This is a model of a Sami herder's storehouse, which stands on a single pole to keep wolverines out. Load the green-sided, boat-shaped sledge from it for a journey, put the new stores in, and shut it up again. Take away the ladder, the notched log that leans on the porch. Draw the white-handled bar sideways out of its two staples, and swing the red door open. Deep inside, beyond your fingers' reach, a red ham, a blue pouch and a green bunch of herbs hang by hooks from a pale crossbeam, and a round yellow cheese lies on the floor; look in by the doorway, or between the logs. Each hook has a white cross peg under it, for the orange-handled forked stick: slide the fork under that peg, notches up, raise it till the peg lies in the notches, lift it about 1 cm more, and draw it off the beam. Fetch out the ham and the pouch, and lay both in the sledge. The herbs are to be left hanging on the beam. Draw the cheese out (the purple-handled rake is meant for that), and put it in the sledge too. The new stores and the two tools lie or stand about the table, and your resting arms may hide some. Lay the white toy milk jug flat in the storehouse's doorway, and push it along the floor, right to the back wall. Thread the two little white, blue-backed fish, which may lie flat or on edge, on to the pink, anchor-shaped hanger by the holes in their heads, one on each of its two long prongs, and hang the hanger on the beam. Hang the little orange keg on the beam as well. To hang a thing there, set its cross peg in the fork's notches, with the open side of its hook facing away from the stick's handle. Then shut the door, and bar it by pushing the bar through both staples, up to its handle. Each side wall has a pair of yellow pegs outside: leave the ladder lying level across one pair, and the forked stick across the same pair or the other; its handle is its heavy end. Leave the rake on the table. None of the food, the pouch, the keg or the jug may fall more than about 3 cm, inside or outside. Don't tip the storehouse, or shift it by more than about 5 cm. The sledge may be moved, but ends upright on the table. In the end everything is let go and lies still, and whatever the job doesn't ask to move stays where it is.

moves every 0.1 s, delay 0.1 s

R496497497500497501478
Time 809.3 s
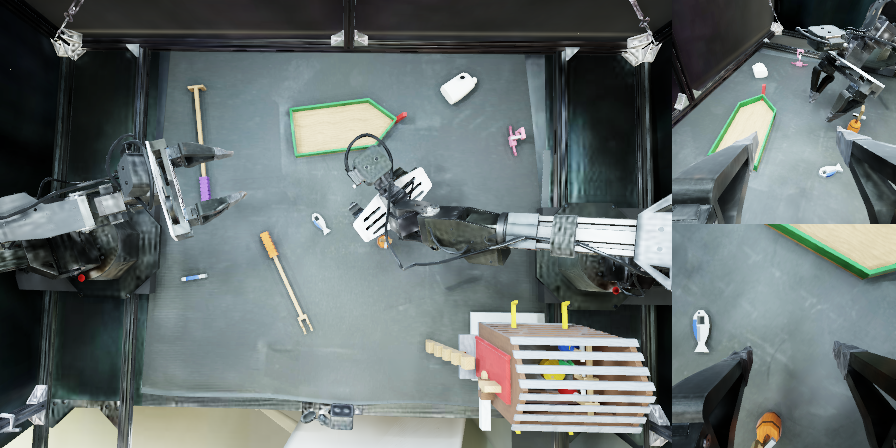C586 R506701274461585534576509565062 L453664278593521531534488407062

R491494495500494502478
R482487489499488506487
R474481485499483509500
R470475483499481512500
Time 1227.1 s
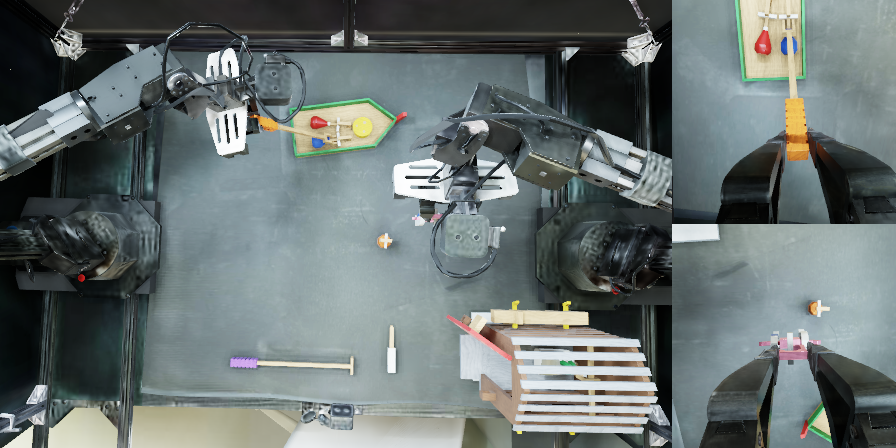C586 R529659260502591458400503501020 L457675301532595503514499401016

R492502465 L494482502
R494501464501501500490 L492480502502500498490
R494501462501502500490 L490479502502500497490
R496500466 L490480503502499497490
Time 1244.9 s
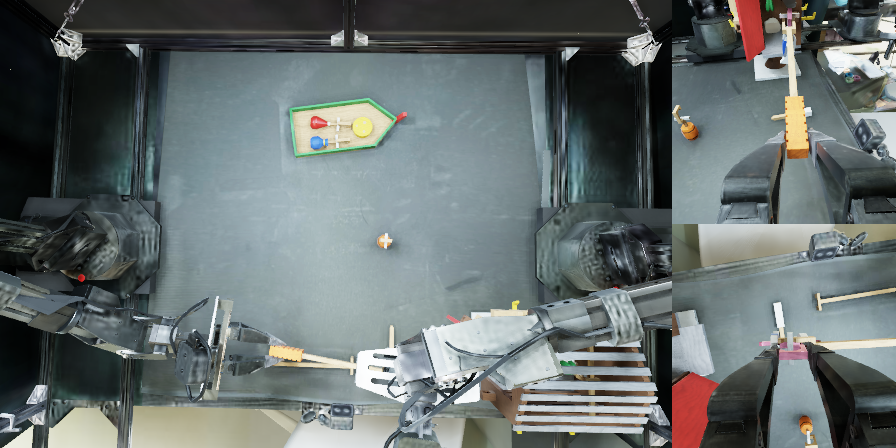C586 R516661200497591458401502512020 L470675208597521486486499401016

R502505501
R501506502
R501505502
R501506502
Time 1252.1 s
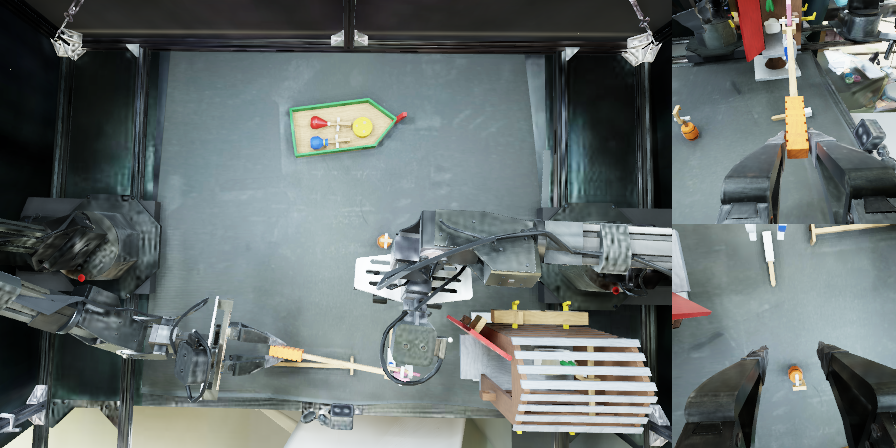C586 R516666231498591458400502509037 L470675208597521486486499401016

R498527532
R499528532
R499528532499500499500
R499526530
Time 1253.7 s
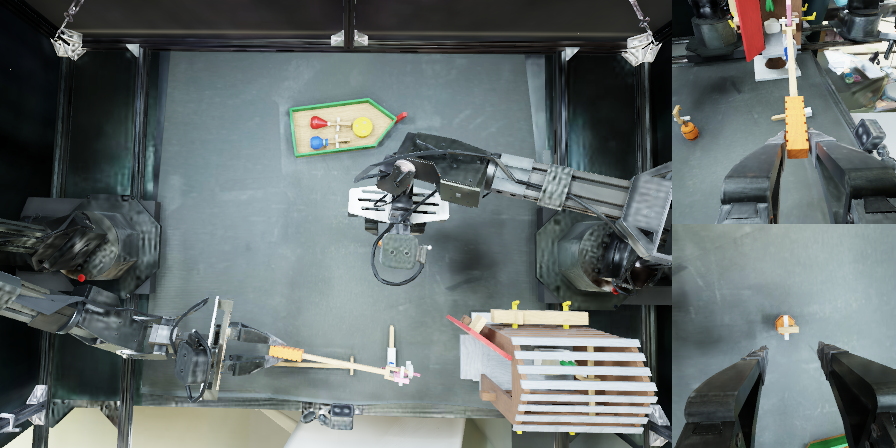C586 R514686257499590457400502506037 L470675208597521486486499401016

R501503503
R502503501
R502502501
R502502501
R502502500
R501502501
R501502501
hold
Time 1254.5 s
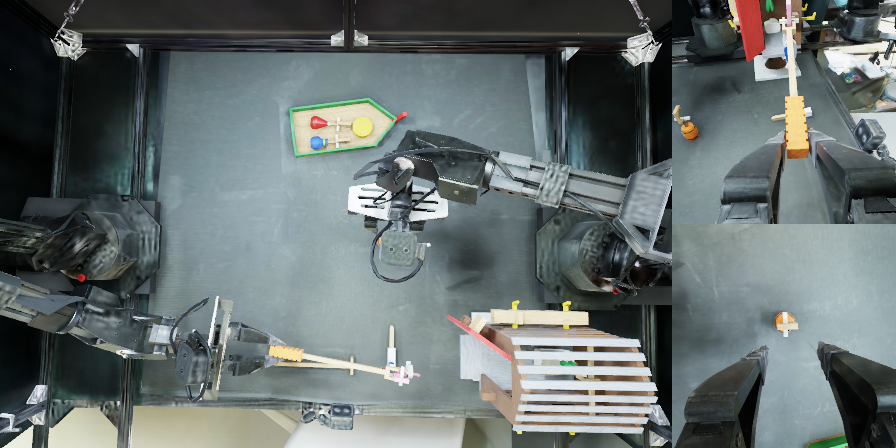C586 R514687258499590457400502507037 L470675208597521486486499401016

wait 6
R500502499501500501507
R500505498501500501507
R500513495
R499517493
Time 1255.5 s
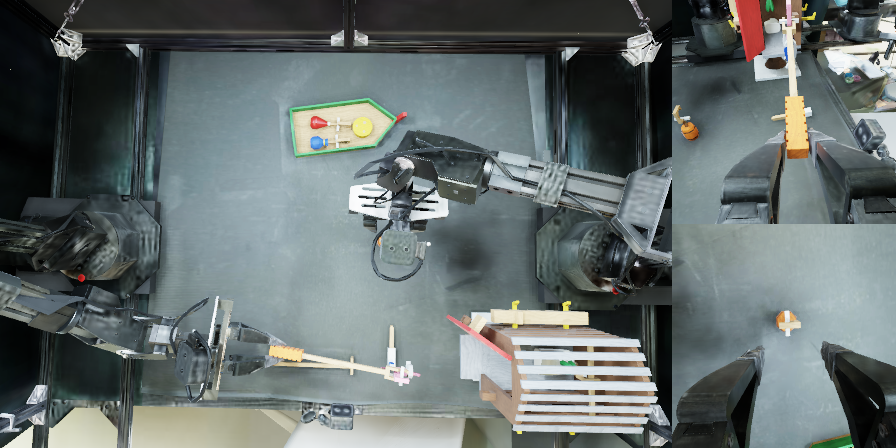C586 R515689258499590457400502507044 L470675208597521486486499401016

R499514493
R499513492
R499513492
R499512492
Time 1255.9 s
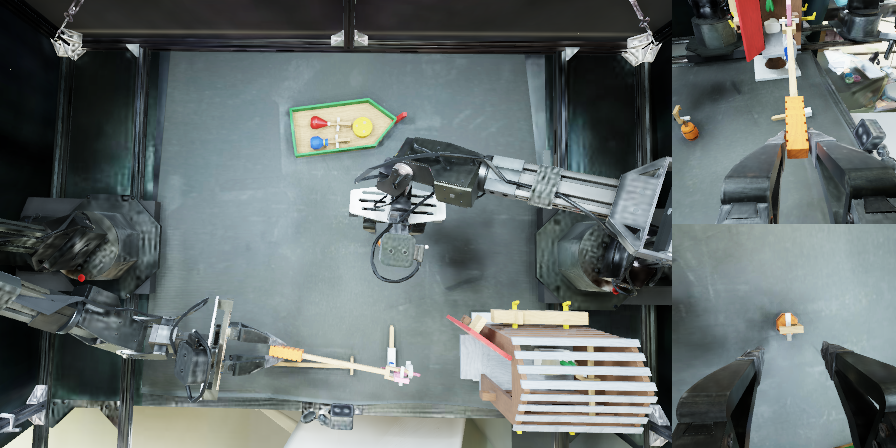C586 R515694257498591458400502507044 L470675208597521486486499401016

R499510492
R499509492
R499508492
R499508492
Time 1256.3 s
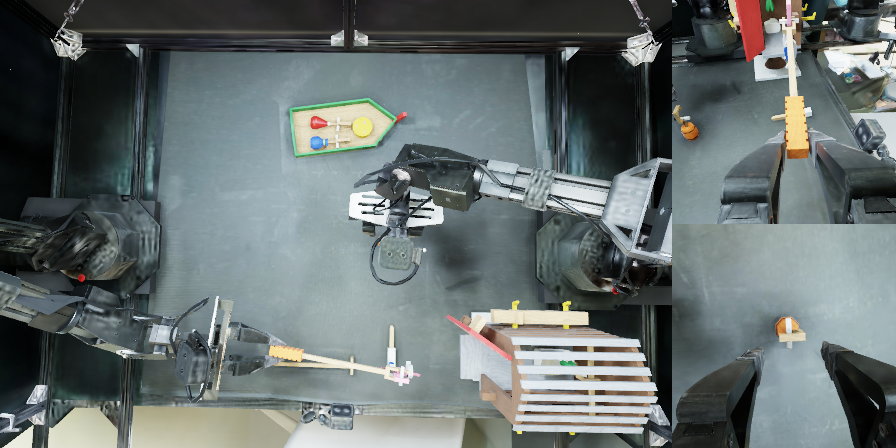C586 R515698256498591458400502508044 L470675208597521486486499401016

R500508492
R500508493
R500506493
R499503494
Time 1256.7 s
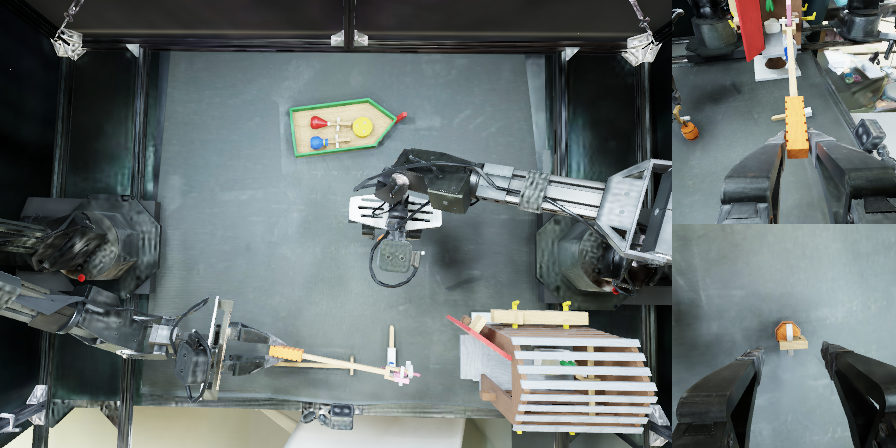C586 R515700255498591458400501508044 L470675208597521486486499401016

R499501495
R499500495
R499500495
R499500495
R500500495
R500500495
R499500495
R499500495
R499500495
R500500495
R499500496
R500500496
R499500496
R499500496
R499500496
R500500495
R500500496
R500499496
R500499497
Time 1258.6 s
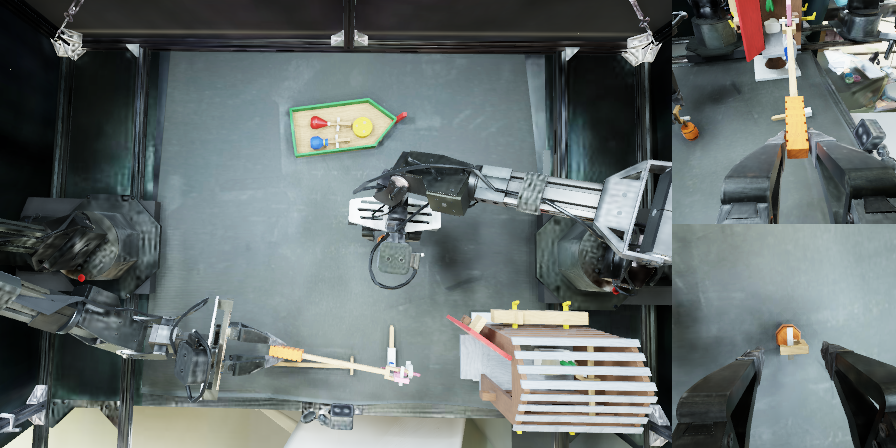C586 R514701254498591458400502507044 L470675208597521486486499401016

R499499497
R499499497
R500500497
R500499497
R500499497
R500500497
R500500497
R500499497
R500500497
R500500497
R500500497
R499499497
R499499497
R500500498
R499499498
hold
R500500498499499500460 L505500500
R500500498499499500460 L510501500
R500500499499500499469 L521500499
R500499499500500499480 L530499499501499500490
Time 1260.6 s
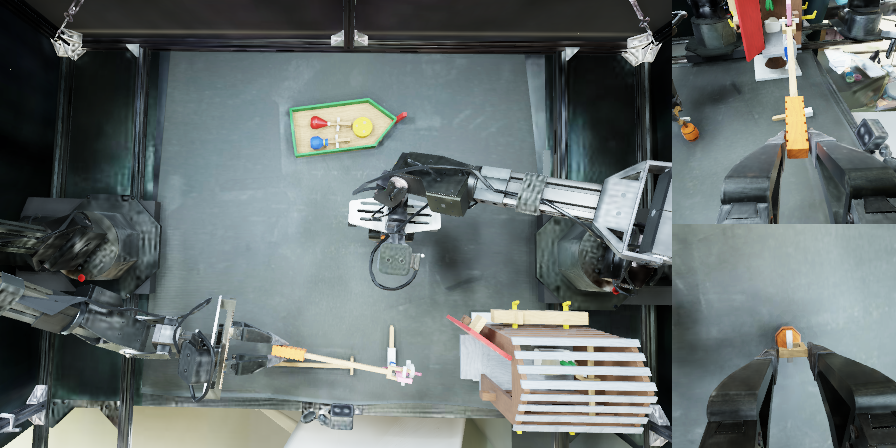C586 R514701254499590457400501506020 L471675208597522486485499401016

R499499499500500500480 L535498500
R499499500500500500480 L536498500
L536497499
L536497499500500500490
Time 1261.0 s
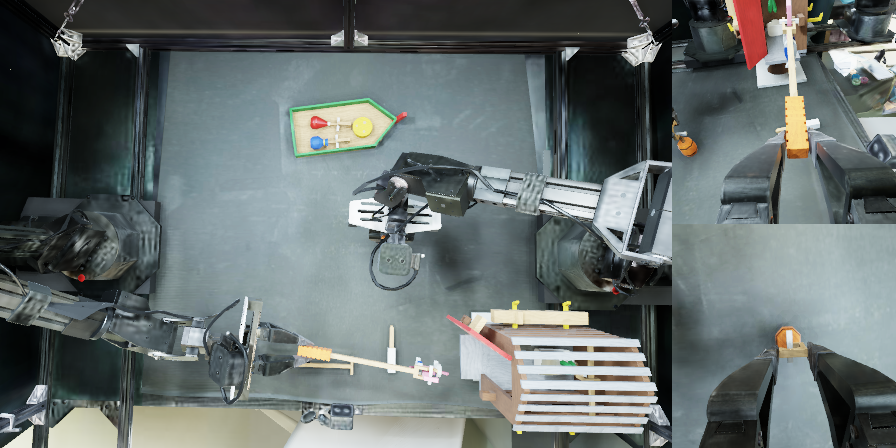C586 R515701254499590457400502506020 L483676208597522487486501401016

R499494500 L536497498
R499488500 L537496498501500499490
R499476500 L536496499
R498464500 L535495499
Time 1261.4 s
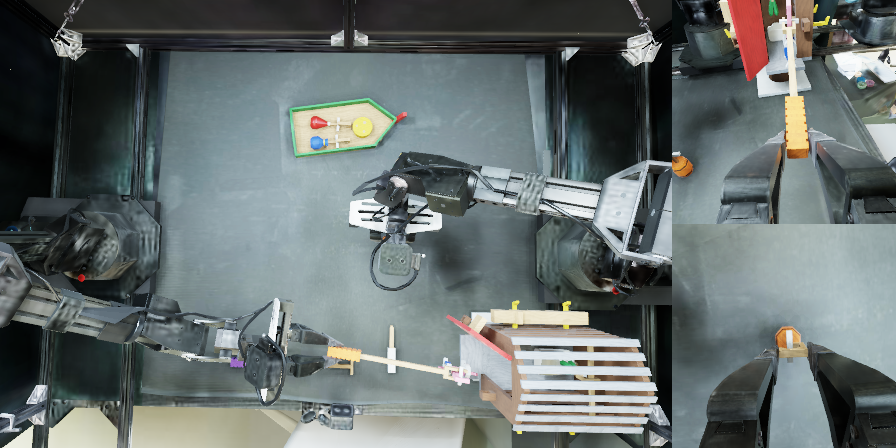C586 R515700253501590456400504506020 L495677207596523487486502401016

R503455495 L533495499
R508453491501499502490 L530494498
R508461490501498502490 L524492498
R510463488501497502490 L523493498
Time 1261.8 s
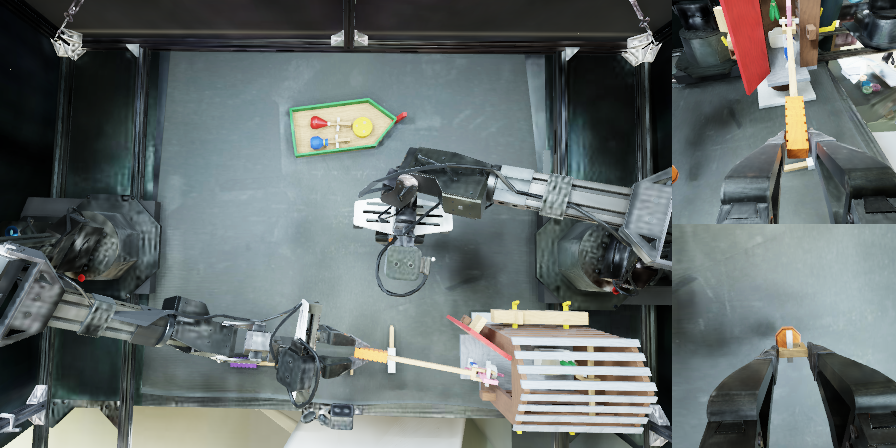C586 R518688252501590456400504506020 L505677207596524487486503401016

R512462487501498502490 L525492498
R511465488501498502490 L522492499
R511465487501498502490 L522489498
R513464487 L524487496
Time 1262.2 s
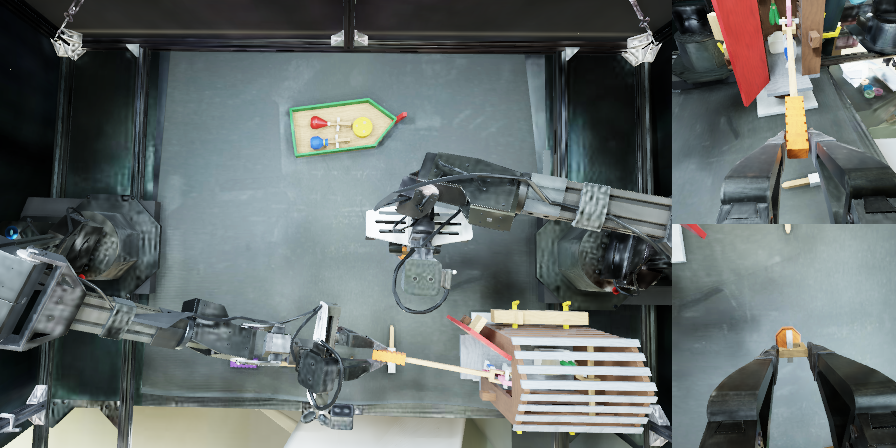C586 R522678247503590457400504503020 L512678206596524487486502401016

R508472490 L518488497
R508473491501498503490 L516486497
R508474491 L516483496
R506477493 L514484497
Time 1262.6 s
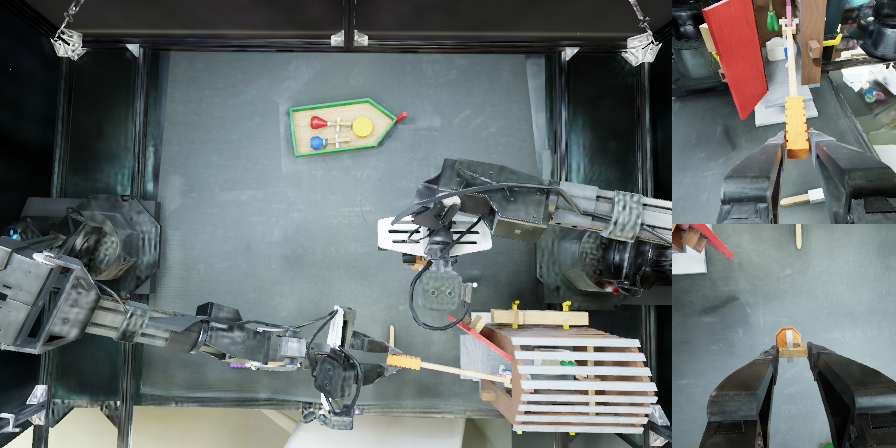C586 R526670244503590457400504501020 L518676204596524487486502401016

R505479493 L514486497
R504481494501499501490 L513487497
R504482494 L512487498
R504484494 L512487497
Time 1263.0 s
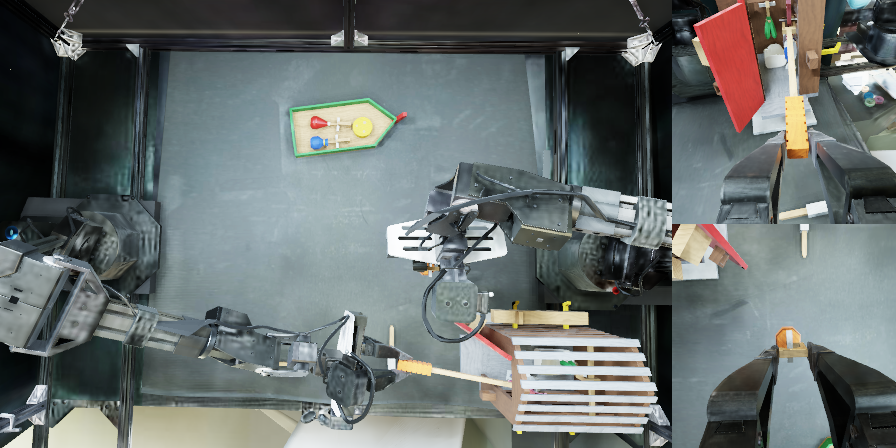C586 R528664242504590457400504500020 L521675203596524487486502401016

R503486495 L511488498
R502486497 L511489498
R501489497 L511489498
R500490498 L511488499
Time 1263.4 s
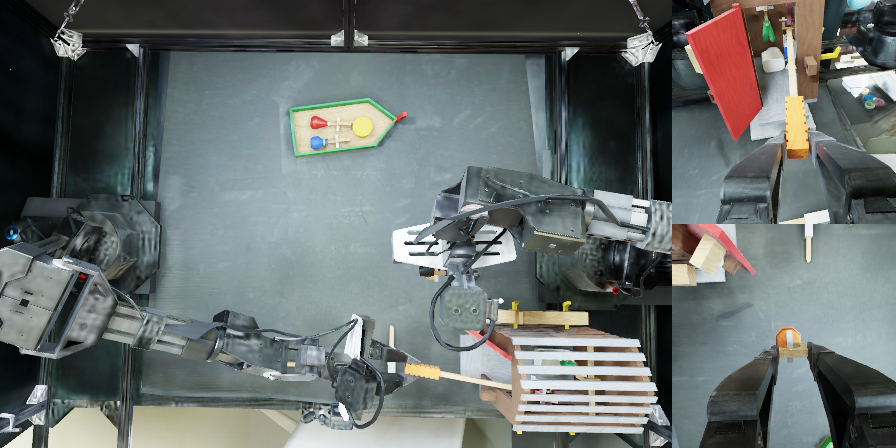C586 R530661241504591458400504499020 L524675201596524487486502401016

R500491498 L511488498
R499492498 L508488500
R499494499 L505489501
R499494499 L504488501
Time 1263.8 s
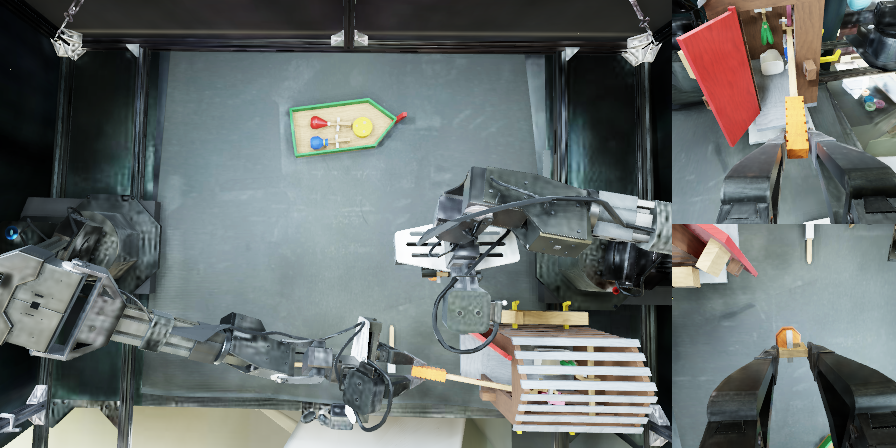C586 R530660240504591458400504499020 L527675201596524487486502401016

R498495499 L503488501
R498495499 L503487501
R499495499 L503487501
R499495499 L503488501
R498495499 L503488501
R498495499 L503488501
R499495499 L503488501
R498495499 L503487501
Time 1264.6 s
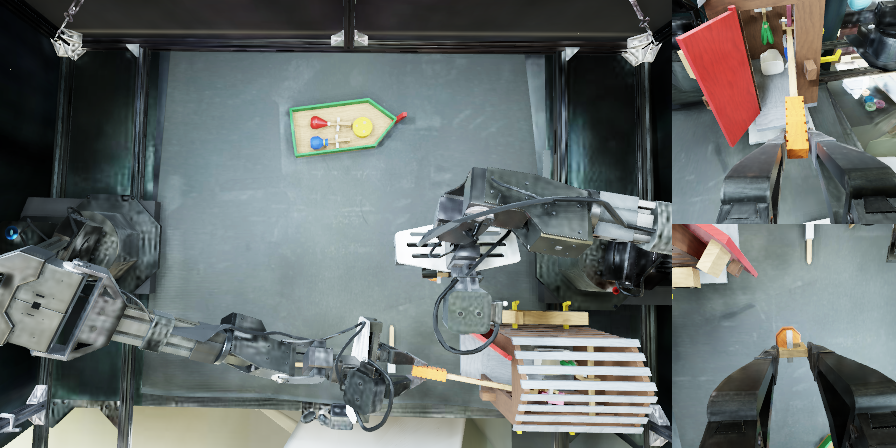C586 R530660240504591458400504499020 L527675201596524487486502401016

R498495499 L502490502
R498495499 L501491501
R498495499 L501492500
R498495499 L500491500
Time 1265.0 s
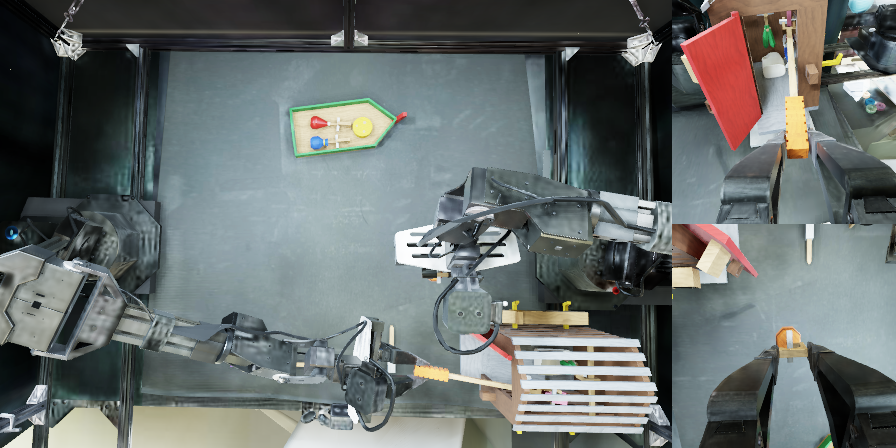C586 R530660240504591458400504499020 L528674201596524487486502401016

R498495499 L500492500
R499496500 L500494500
R500497500 L500493501
R500497500 L500493500
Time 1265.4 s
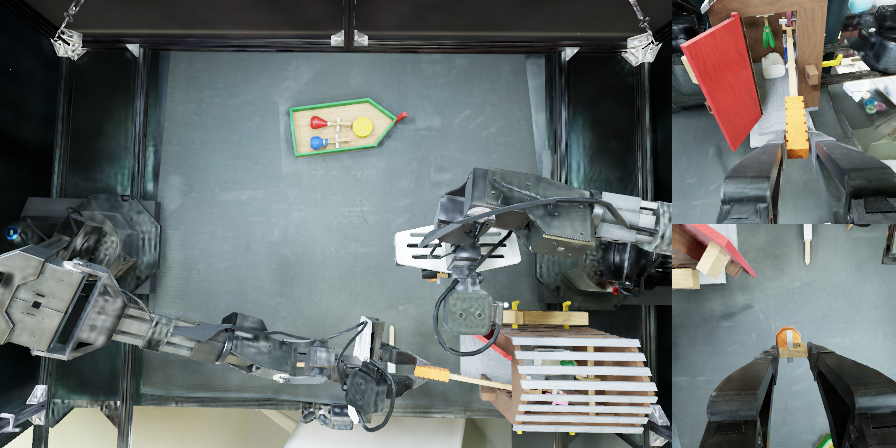C586 R530659240503591458400503499020 L528674201596524487486502401016

R499498500 L500493500
L500493500
L500493500
L500493500
L500493500
L500493500
L500494500
L499496500
L500495500
L500495500
L500495500
L501496500
L503495500
L505496500
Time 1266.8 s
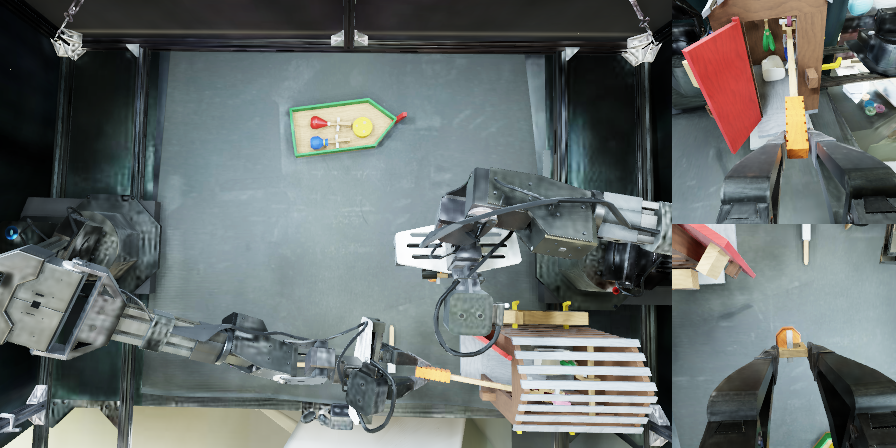C586 R530659240503591458400503499020 L528673201596523487486501401016

L506498500
L507501500
L507505500
L507507499
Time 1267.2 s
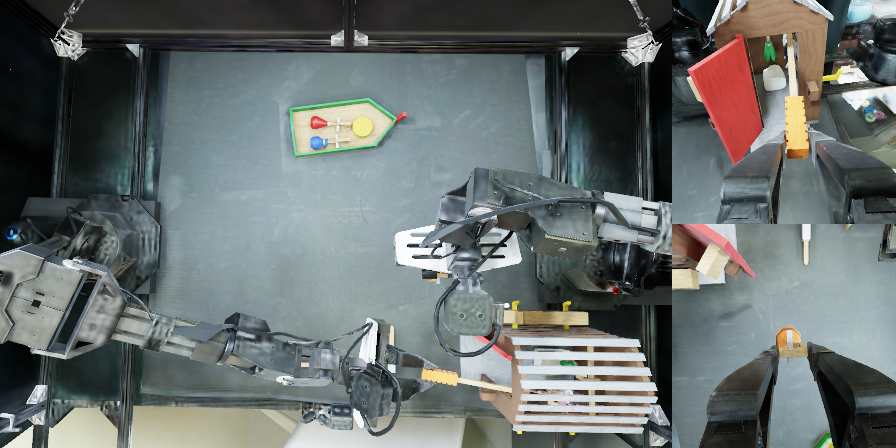C586 R530659240503591458400503499020 L530669201597521487486501401016

L505511498
L502512499
L501512499
L501513499
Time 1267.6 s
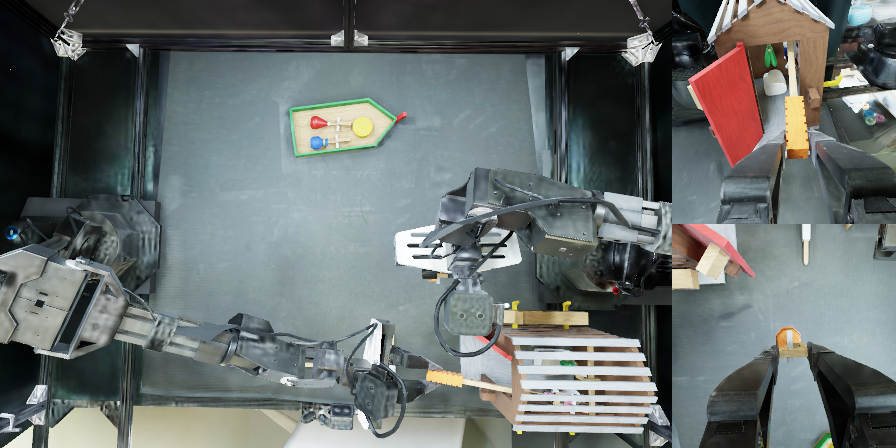C586 R530659240503591458400503499020 L531668201597521487486501401016

L501512499
L501512499
L501512499
L500513499
L500512499
L500513499
L500513499
L500513499
L500510499
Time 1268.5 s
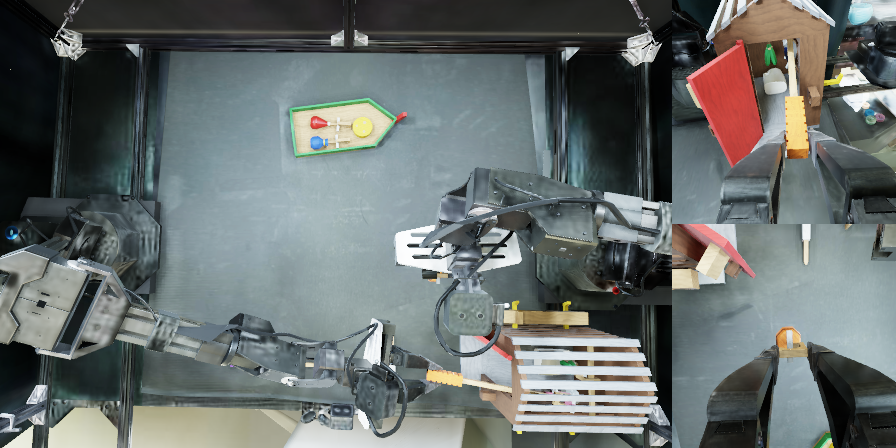C586 R530659240503591458400503499020 L532669201597521487486501401016

L500506500
L500504500
L500502500
hold
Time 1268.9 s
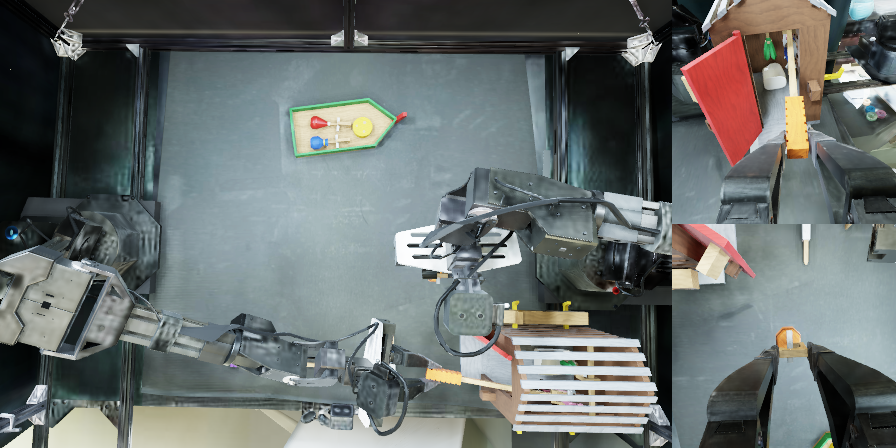C586 R530659240503591458400503499020 L532671200597522487486501401016

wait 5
L501500500
hold
L504500499
L507499499
L508498499
L509498500
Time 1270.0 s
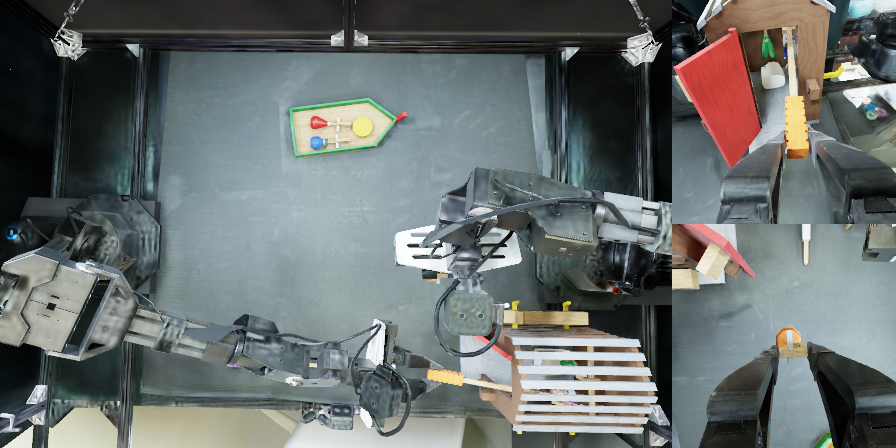C586 R530659240503591458400503499020 L533672200596523486486501401016

L509499500
L509497501
L509499500
L509498500
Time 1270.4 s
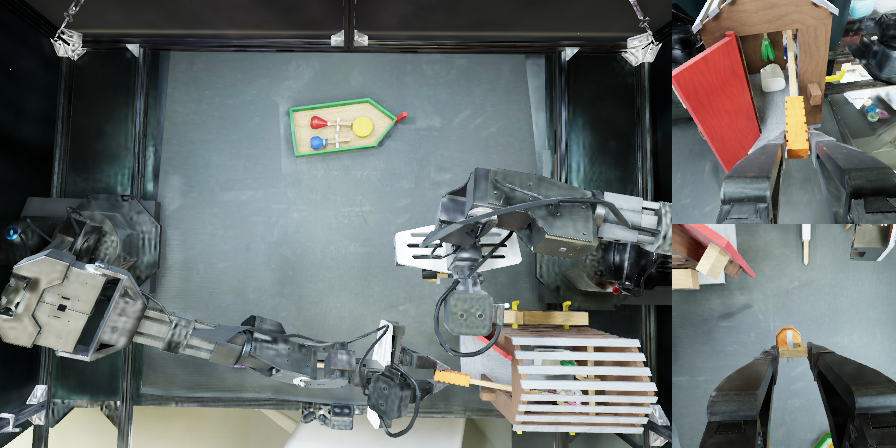C586 R530659240503591458400503499020 L535672200596523486486501401016

L509497499
L509496499
L506498501
L503497500
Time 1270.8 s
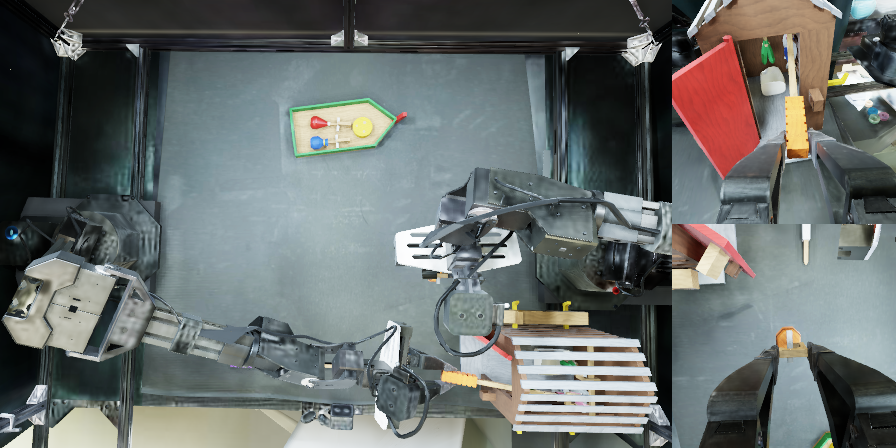C586 R530659240503591458400503499020 L538672199596523486486502401016

L502496501
L502496500
L501497500
hold
L501497501
L501497500
L501496500
L501496500
L501497500
L501496500
L501497501
L501497500
L501497500
L501497500
L501496500
L501497501
L501497500
L501497500
L500498500
L500498500
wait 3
L501501501
L500503500500499501490
L500505500
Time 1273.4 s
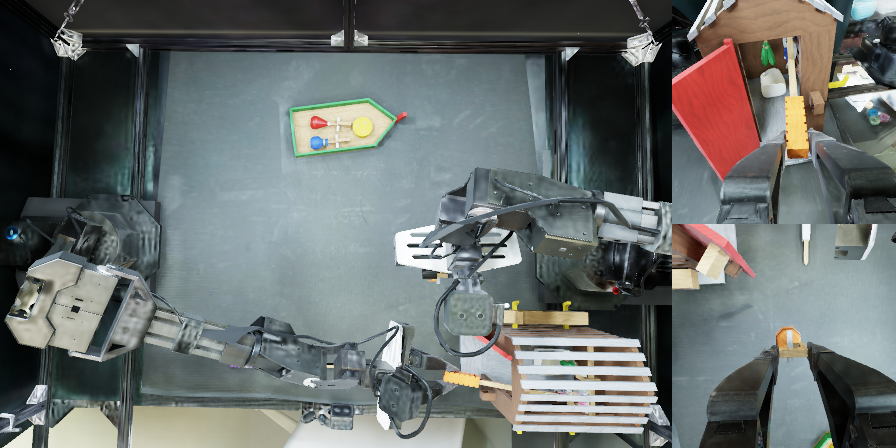C586 R530659240503591458400503499020 L539672199596523487486501401016

L500506499
L500508498
L500508499501500501490
L500507498
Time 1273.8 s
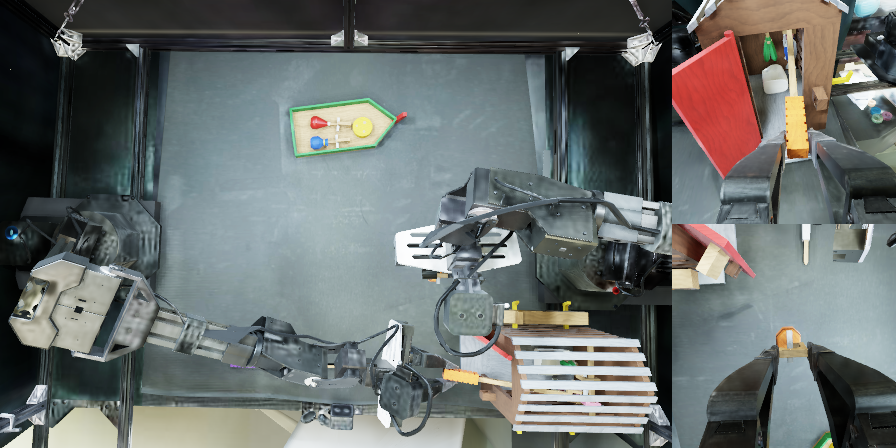C586 R530659240503591458400503499020 L539674200596523488487502401016

L499504498
L500502498
L500503497
L499503498
L499502497
L499502497
L499502497
L500502498
L499502497
L499501498
L499501497
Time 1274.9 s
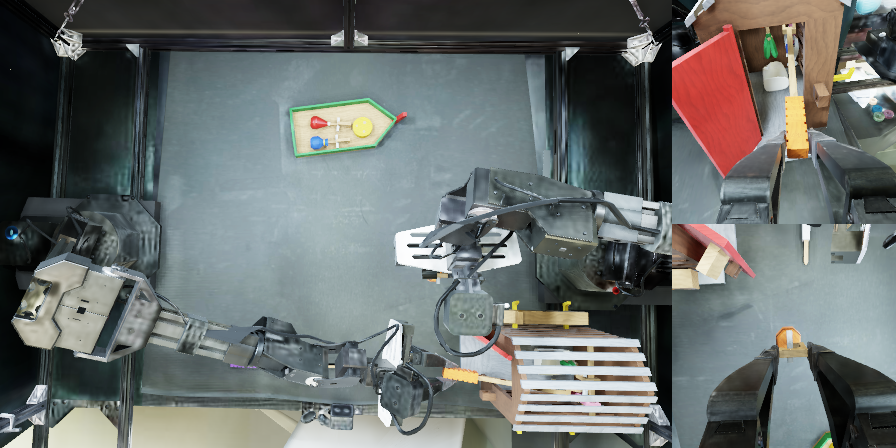C586 R530659240503591458400503499020 L539675200596524488487502401016

L499501498
hold
L499501498
hold
L499501497
L499500498
hold
hold
hold
L499500498
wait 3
L498494500499500499490
L497488500
L493490501
L490491502
L488492501
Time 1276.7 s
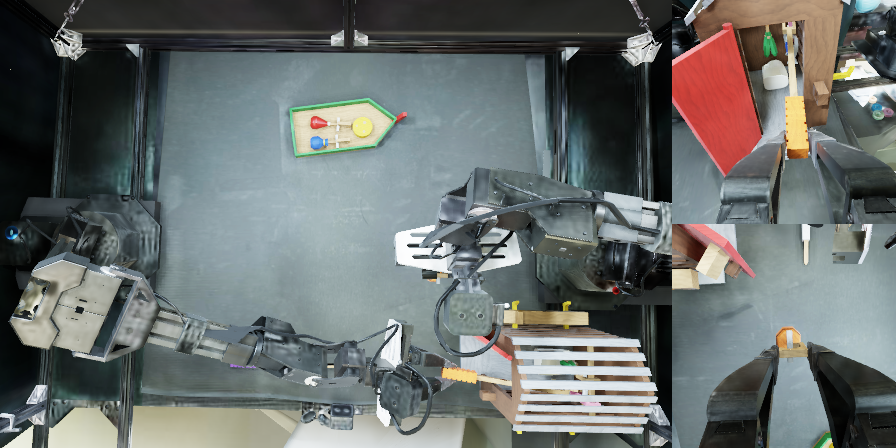C586 R530659240503591458400503499020 L538675200596525488487502401016

L487493500
L485493500
L484493500
L482493500499500497490
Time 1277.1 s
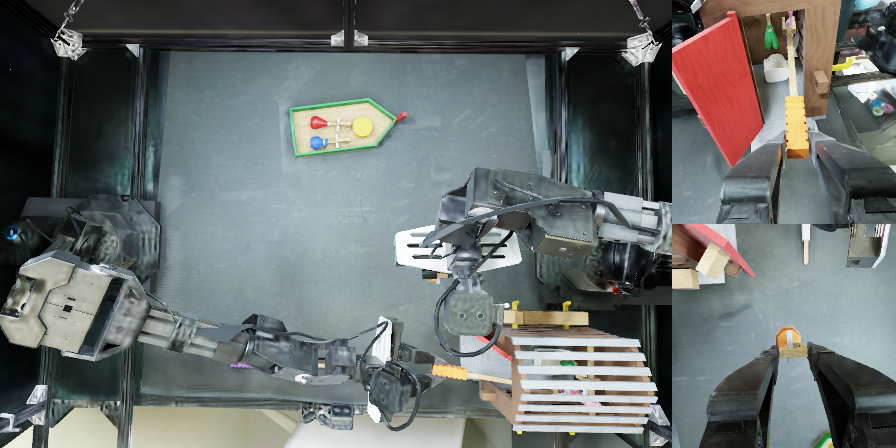C586 R530659240503591458400503499020 L534676201596525488487502401016

L480494500498500497490
L477495502498500497490
L474495503
L471494507
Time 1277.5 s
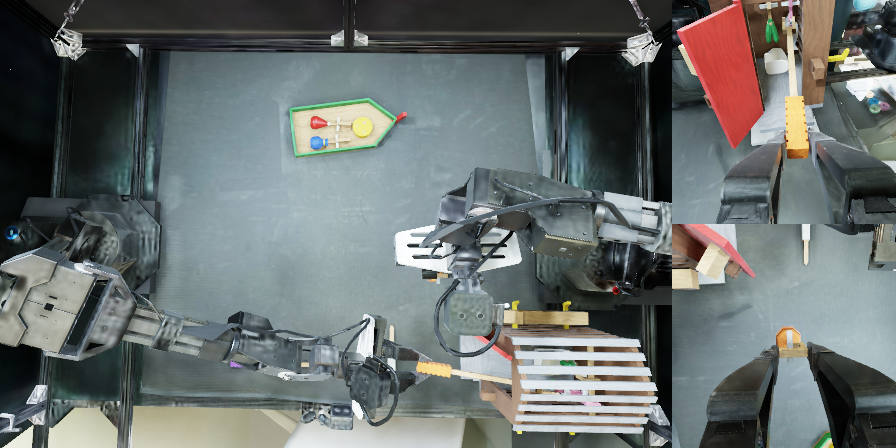C586 R530659240503591458400503499020 L528677202597523488488501401016

L469494510
L466495509
L464496508
L460497505
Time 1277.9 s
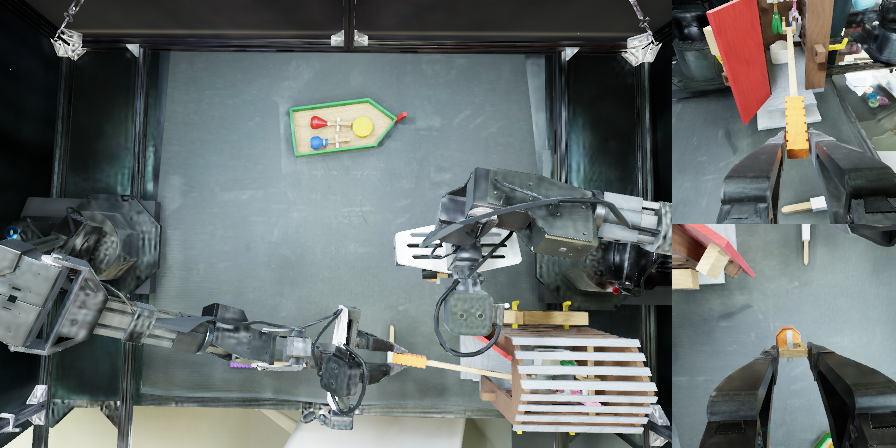C586 R530659240503591458400503499020 L519677205597523488488501401016

L457498504
L470497501
L470498500
L464500500499499501490
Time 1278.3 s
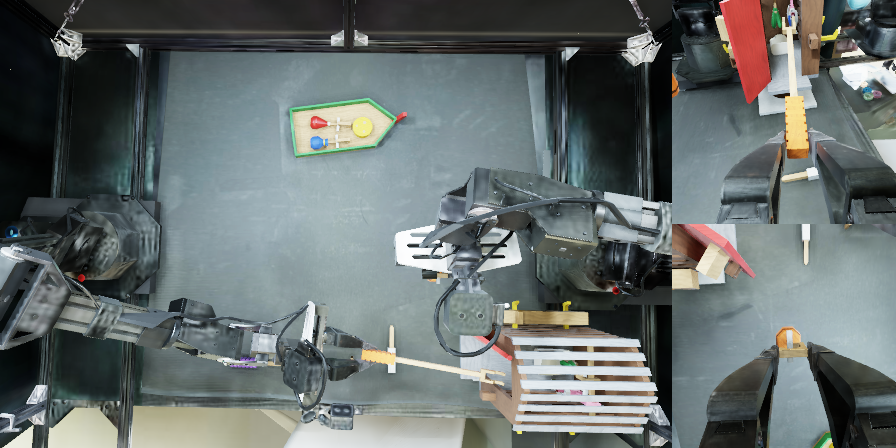C586 R530659240503591458400503499020 L506676207597522488487502401016

L458500496499496501490
L456500493500495500490
R499503494500498499490 L457501490499492500490
R497507487499497498490 L459501489499490501490
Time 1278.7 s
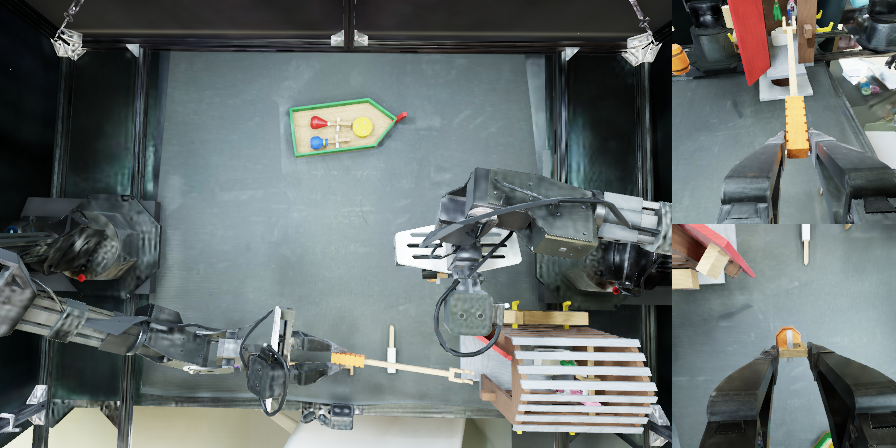C586 R530659240503591458400502499020 L495675205597522491490501400016

R495507473500494498490 L465506489500490501490
R494505464500493498490 L469510491501491502490
R495503468500494499490 L478510496501493502490
R495503468501494500490 L480509496502494502490
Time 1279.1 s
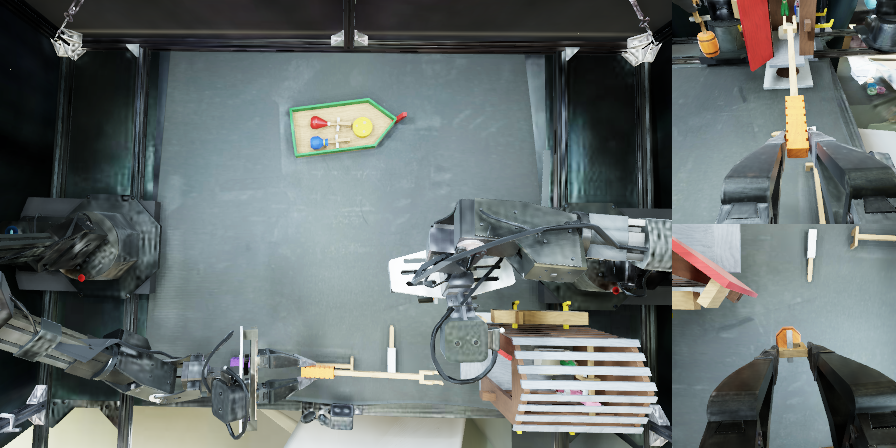C586 R529660231507591458400504492020 L482675200598522502502500400016

R494503465501495500490 L479508495502493502490
R495503473500496500490 L484507495502495501490
R497503473500497500490 L485505494501496501490
R497503475 L486504495501496501490
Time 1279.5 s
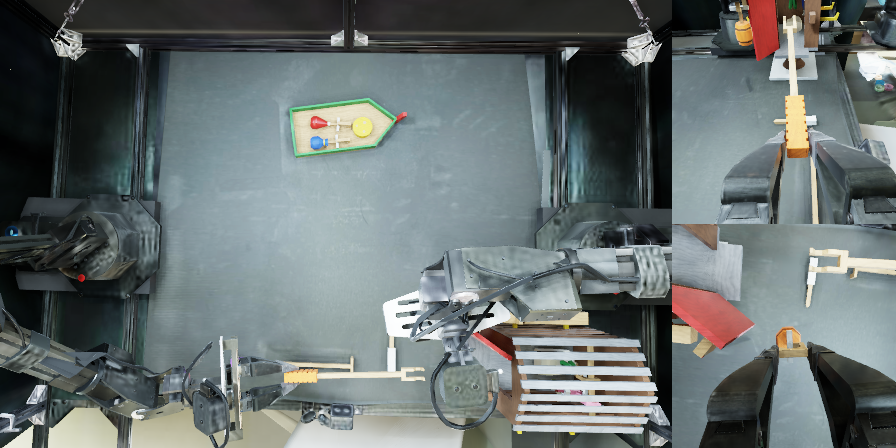C586 R528660220509591459401504486020 L476675198597522508508501400016

R498503480 L490505496501497501490
R498503481 L491504495501498500490
R498503482 L493505497502498500490
R498502483 L493505497502498500490
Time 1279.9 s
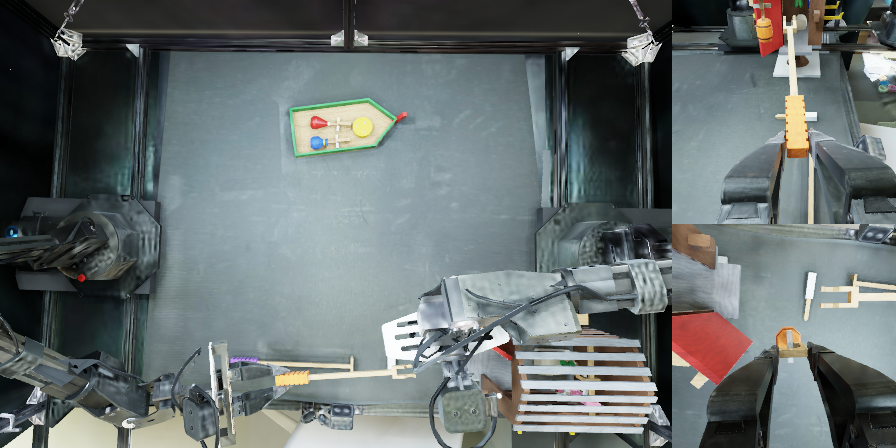C586 R527661213509591460401504486020 L472675197597523512512500401016

R499502484 L495505497
R499502486 L497505498
R499502488 L498505499
R499502490 L498505499
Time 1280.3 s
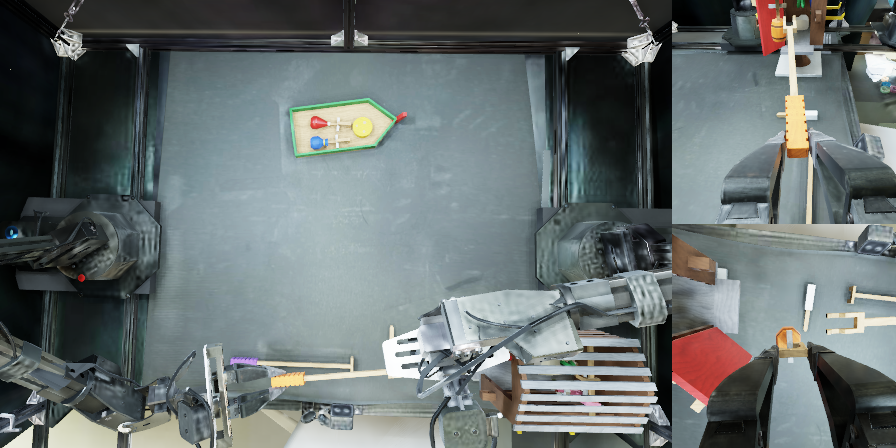C586 R528661208509591460401504486020 L471675197597522513514500401016

R498502491 L498505499
R498501492 L498504499
R498500494500499501490 L498503498
R499499496 L498501499501499500490
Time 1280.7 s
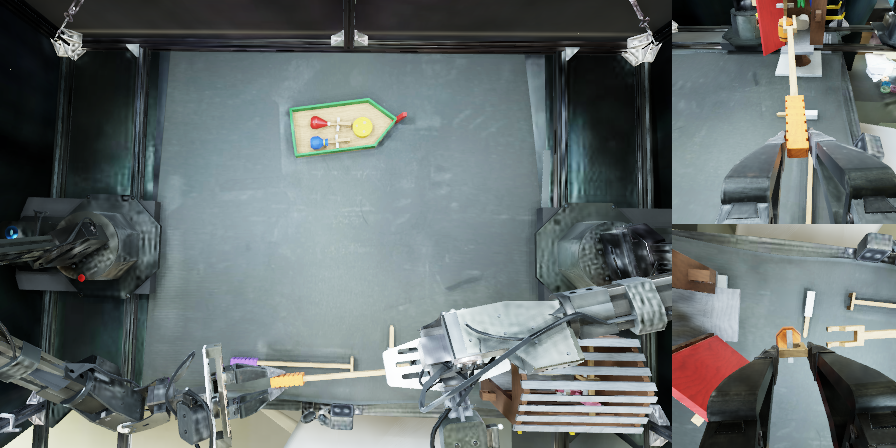C586 R528661205509591460401504486020 L471675197597522513514500401016

R499499499 L499501499
R498499500 L499501499
L499502499
L499503499
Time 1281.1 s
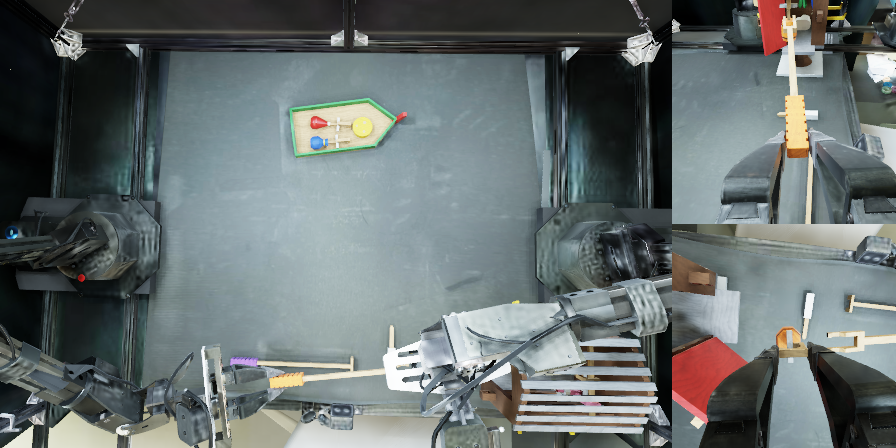C586 R528661205509591460401503485020 L470675197596522514515500401016

L499502499
L499502499
L499502499
L500503499
L500503499
L500503499
L500503499
L499503500
L500502500
L500502499
L500502499
L500502499
L500502500
L500502499
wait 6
